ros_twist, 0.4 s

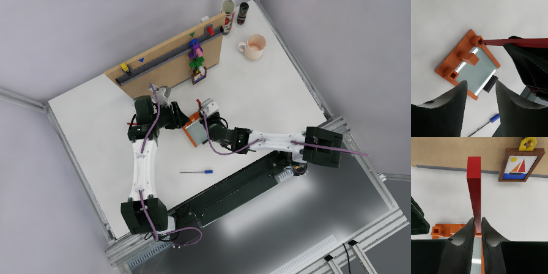R 360 -36 127, 95 10 -28, 10 -99 0, 8. L 363 44 125, 15 -74 -66, -50 -63 59, 39. Camera 166 55 958, 10 -6 -99, -49 -87 1

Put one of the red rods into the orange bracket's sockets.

right_twist: {linear: {x: 0.000, y: 0.000, z: 0.000}, angular: {x: 0.00, y: 0.00, z: 0.00}}
right_gripper: {position: 0.000}
left_twist: {linear: {x: 0.020, y: -0.019, z: -0.015}, angular: {x: -0.08, y: 0.11, z: 0.06}}
left_gripper: {position: 0.038}
